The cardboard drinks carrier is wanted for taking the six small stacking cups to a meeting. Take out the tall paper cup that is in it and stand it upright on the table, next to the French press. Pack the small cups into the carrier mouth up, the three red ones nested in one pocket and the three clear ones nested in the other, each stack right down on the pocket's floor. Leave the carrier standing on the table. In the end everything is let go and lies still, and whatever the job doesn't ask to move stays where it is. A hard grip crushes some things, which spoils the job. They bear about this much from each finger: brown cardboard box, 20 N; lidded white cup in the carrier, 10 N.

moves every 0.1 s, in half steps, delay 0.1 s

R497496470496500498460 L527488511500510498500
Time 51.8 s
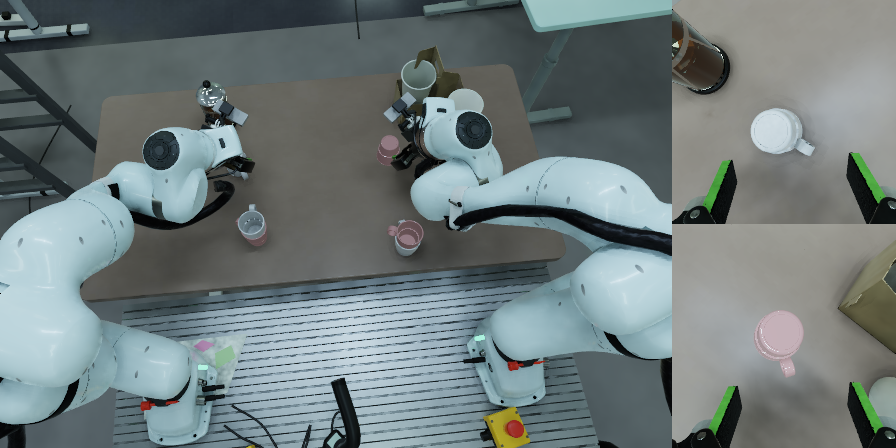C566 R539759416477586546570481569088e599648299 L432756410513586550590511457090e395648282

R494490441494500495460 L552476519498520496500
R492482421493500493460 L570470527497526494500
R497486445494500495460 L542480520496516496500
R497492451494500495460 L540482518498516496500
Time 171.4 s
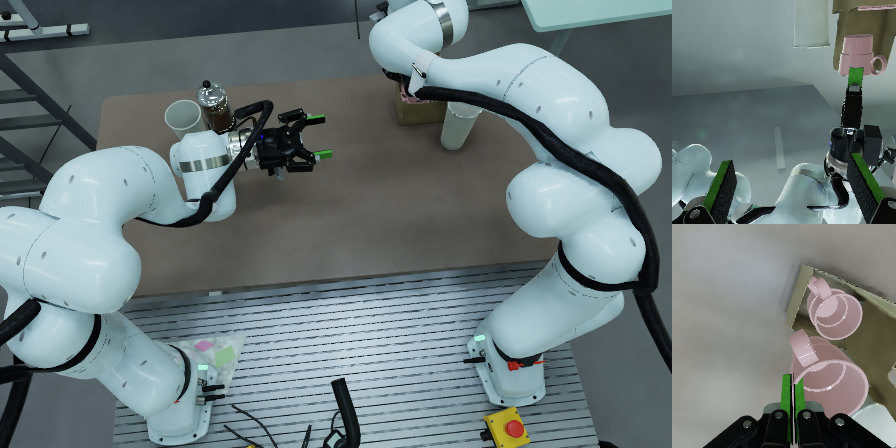C566 R539734445508600505586490549004e586655335 L495728405599500517483499599090e403651305

R508506517500496500495
R507506515
R502504516500494500495
R503504514500492500495
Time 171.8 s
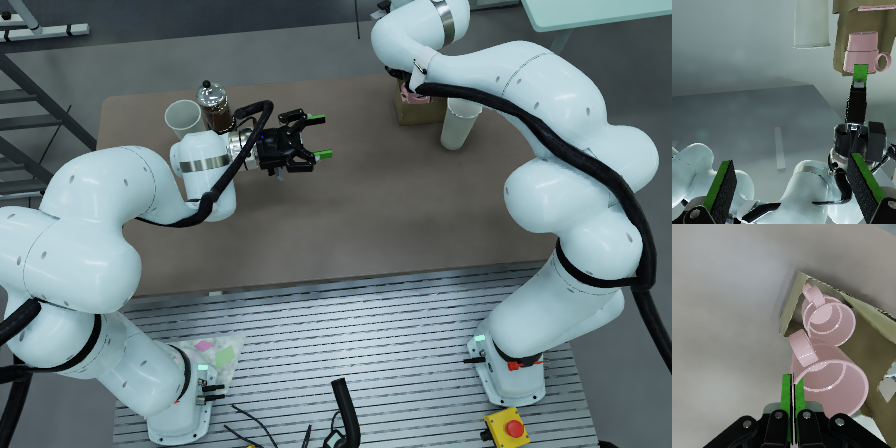C566 R540735448508600506585491552004e585656336 L495728405599500517483499599090e403651306

R504506517500492500495
R503506512500494500495
R501502508
hold
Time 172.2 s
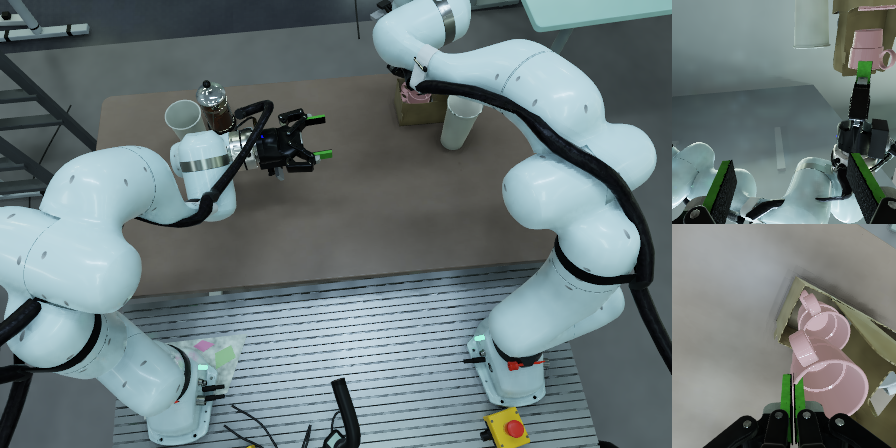C566 R541736450507600506582491556004e585657338 L495728405599500517483499599090e403651306

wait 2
R510518519500504500495
R521536536502506500495
R519534534
R507534515
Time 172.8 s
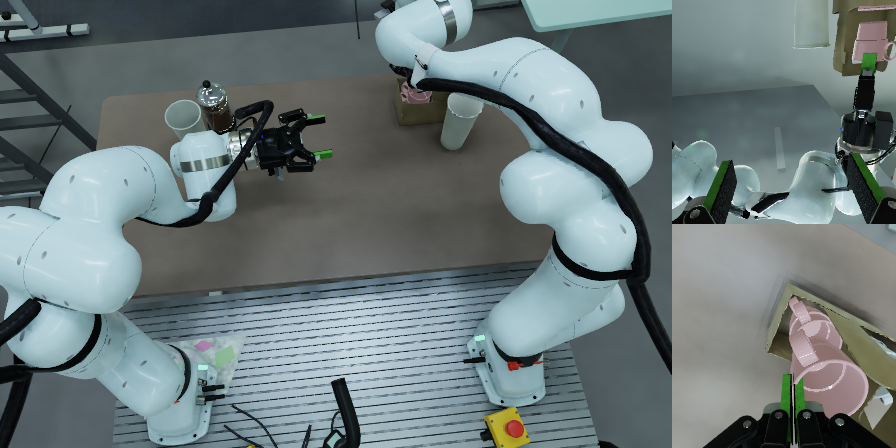C566 R543739453507600506584490554004e585658340 L495728405599500517483499599090e403651306

R498528498
R502538500
R504526504
R502516504
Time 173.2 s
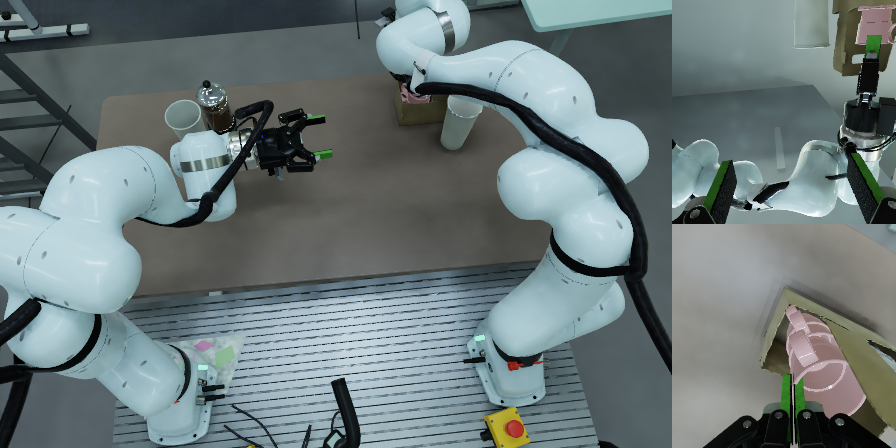C566 R544747455507600507583490554004e585659342 L495728405599500517483499599090e403651306

R502514502
R502520502
R502520502
R500516502
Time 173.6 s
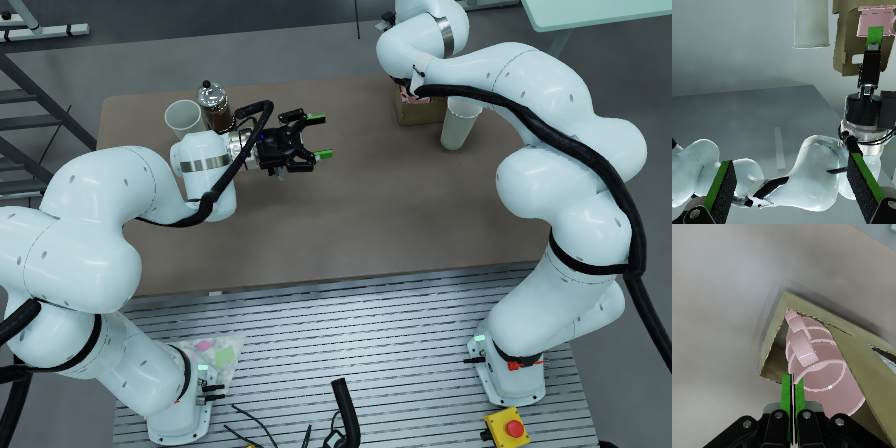C566 R544750456507600507583490554004e585660343 L495728405599500517483499599090e403651306

R500514500
R500516502
R502512502
R502508500
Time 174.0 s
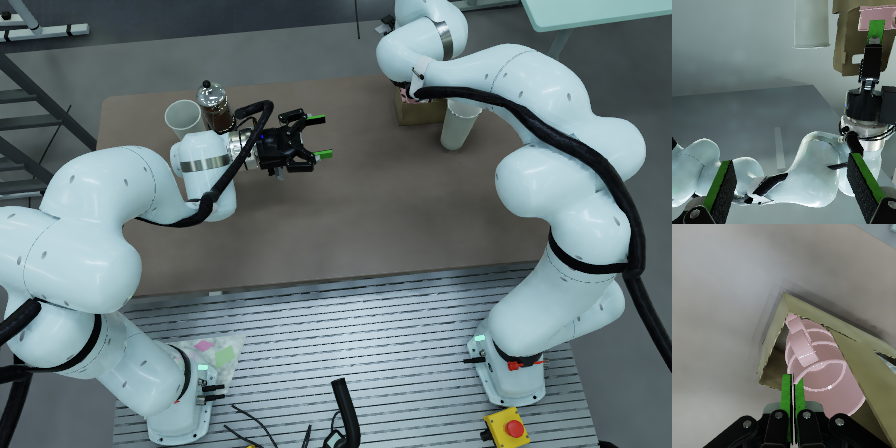C566 R544752456507599507583490554004e584660343 L495728405599500517483499599090e403651306

R502508500
R502508500
R502508500
R502508500
R502508500
R502508500
R502508498
R502508498
R502508498
R502508498
R502508498
R502508498
R502506498500502500514
R502504498500502500506
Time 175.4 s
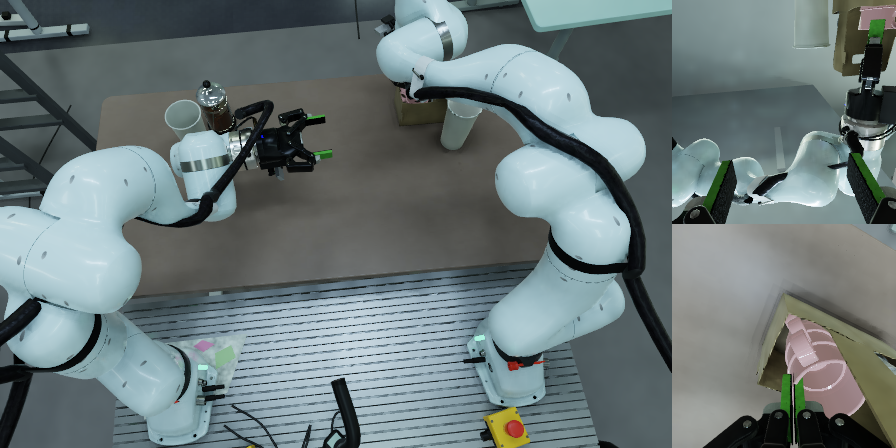C566 R544752456507599507584490554004e584660343 L495728405599500517483499599090e403651306

R502502498498500500506
R498492502
R496452500
R492418495
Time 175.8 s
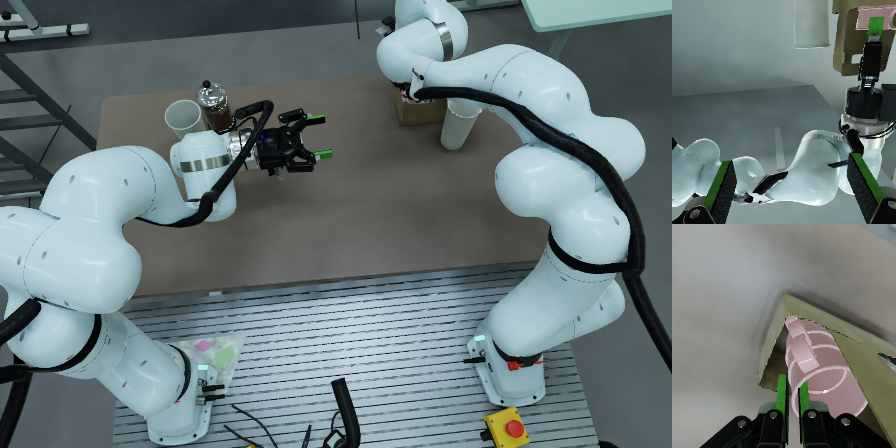C566 R545752456507600507584490554011e584660343 L495728405599500517483499599090e403651306

R481388486
R472388479
R466394481500500500540
R467392483500500500540
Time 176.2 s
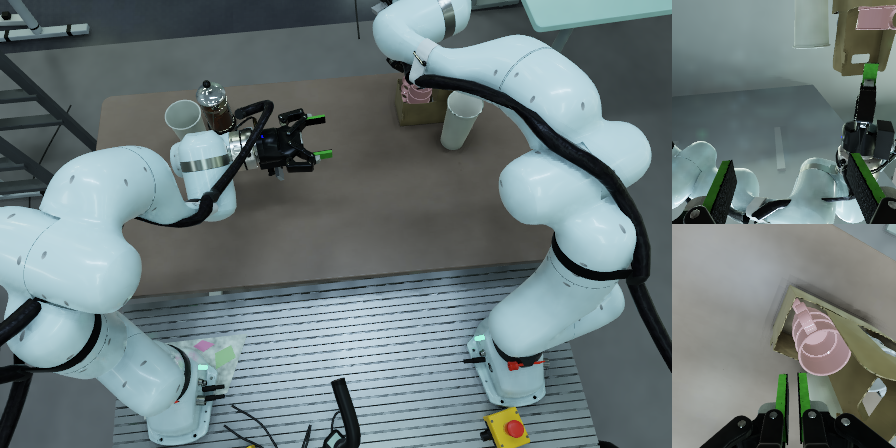C566 R541732453507599507584490554012e585658340 L495728405599500517483499599090e403651306

R472384481500500500540
R474384481500500500540
R485432491498500500540
R496480500498500500540
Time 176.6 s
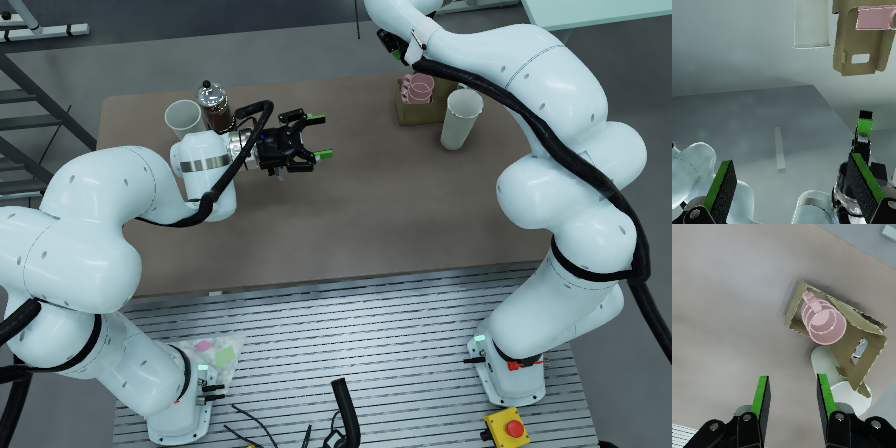C566 R535710450507599507584490554047e583658339 L495728405599500517483499599090e403651306

R501510506500500500536
R500498502502500500527
R499488494500500500517
R501492494500500500507
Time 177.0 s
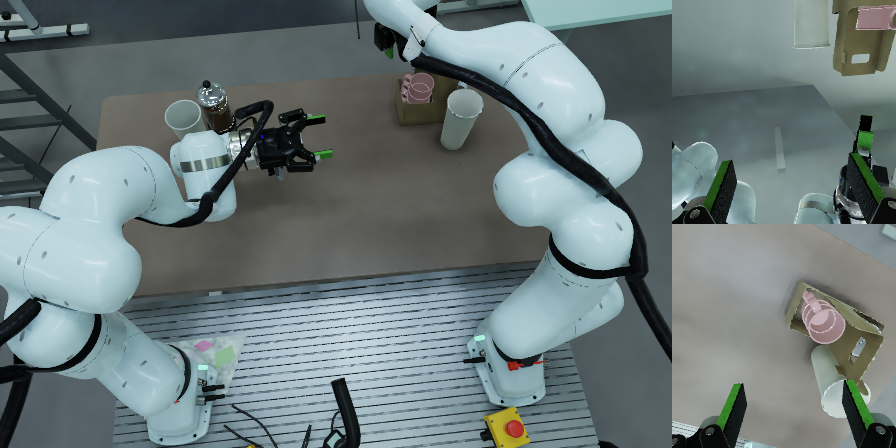C566 R535710450507599507584490554085e583659340 L495728405599500517483499599090e403651306

hold
hold
hold
hold
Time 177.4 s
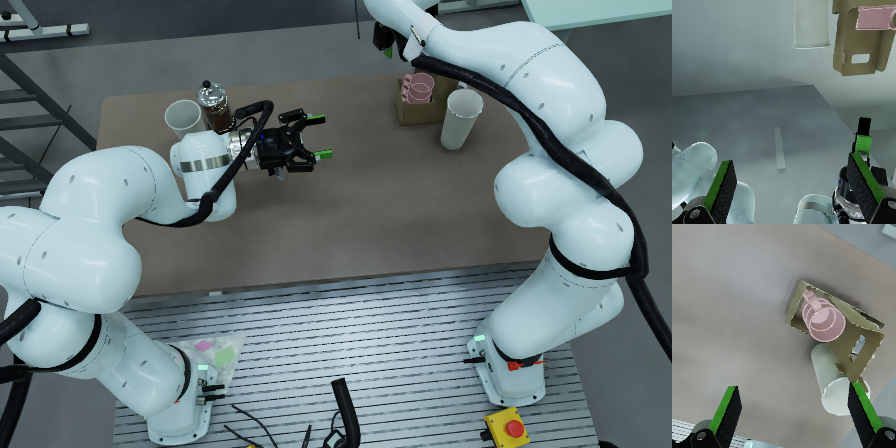C566 R535710450507599507584490554089e583658340 L495728405599500517483499599090e403651306

hold
hold
hold
hold
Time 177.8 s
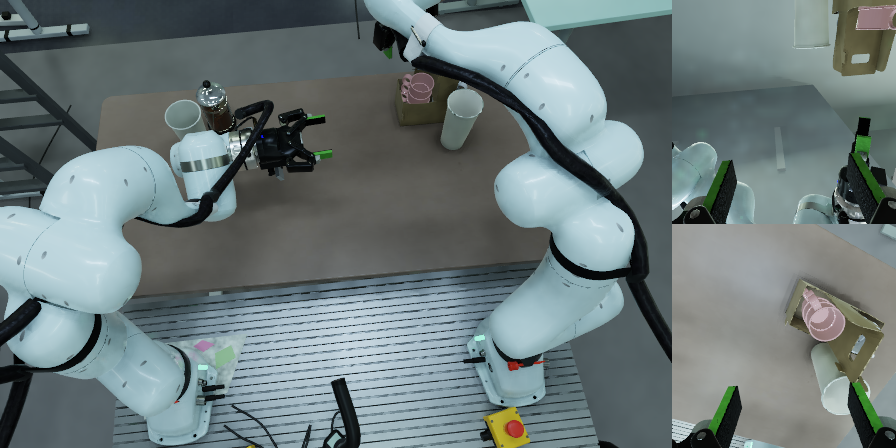C566 R535710450507599507584490554089e583658340 L495728405599500517483499599090e403651306

hold
hold
hold
hold
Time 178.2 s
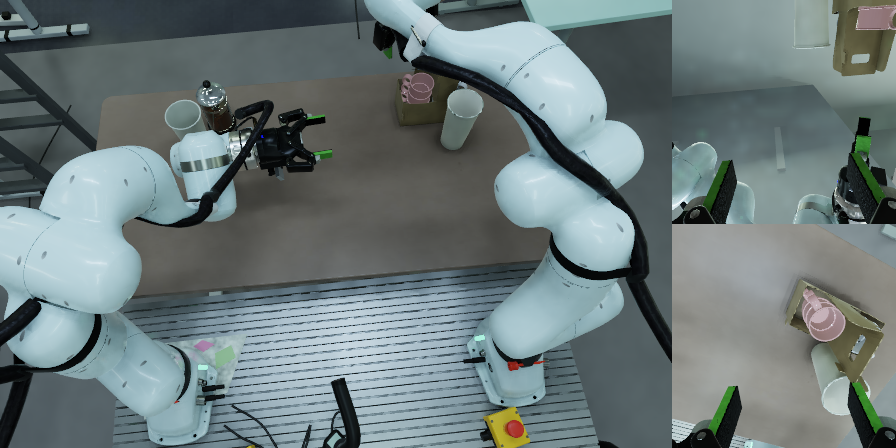C566 R535710450507599507584490554089e583658340 L495728405599500517483499599090e403651306

hold
hold
hold
hold
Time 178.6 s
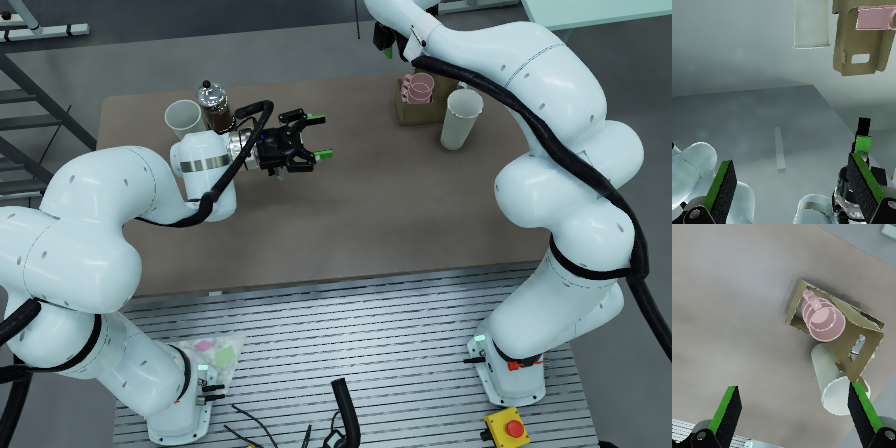C566 R535710450507599507584490554089e583658340 L495728405599500517483499599090e403651306

done
